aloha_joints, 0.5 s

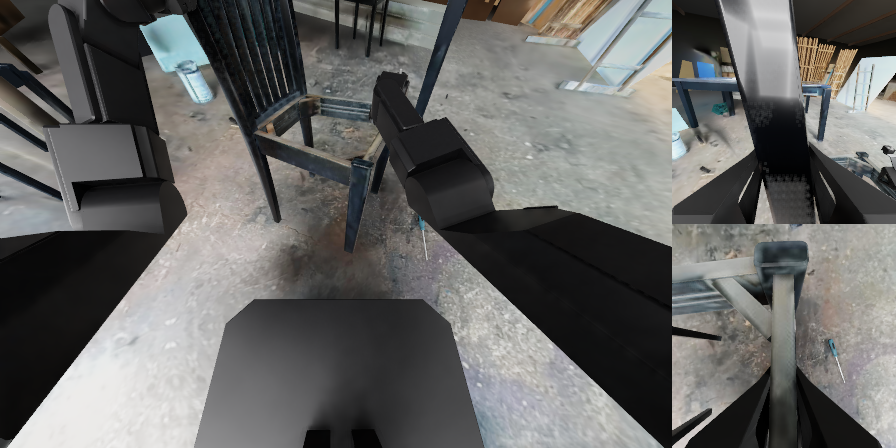R joints -60 -5 21 -37 -9 -39 68, 802 -155 439, 45 -22 -86, -40 -92 3, 22. L joints 55 -22 2 69 37 -25 -38, 794 296 737, 92 -38 6, -38 -92 6, 46. Torso joints 300. Base. Camera 218 23 807, 50 -2 -86, 0 -100 2
[0.961, -0.377, 0.032, 1.200, 0.646, -0.434, -0.668, 0.46, -1.049, -0.087, 0.365, -0.643, -0.153, -0.687, 1.194, 0.22, 0.300, 0.000, 0.000, 0.000]

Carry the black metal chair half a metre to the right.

[0.992, -0.385, 0.045, 1.241, 0.649, -0.442, -0.657, 0.01, -1.081, -0.085, 0.366, -0.678, -0.149, -0.694, 1.183, 0.00, 0.300, 0.000, 0.000, 0.000]
